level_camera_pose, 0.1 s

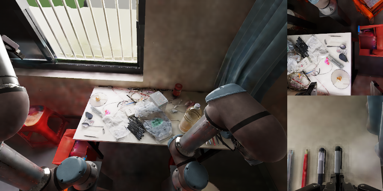R 621 914 396, 1 98 21, 100 0 -5, 8. L -590 371 510, 34 94 4, -94 34 5, 88. Camera 938, 2 77 64, 100 -3 0
R655729349501598521600500495008 L353593378534594504406534505088

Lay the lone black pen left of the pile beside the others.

R655730349501598521600500495023
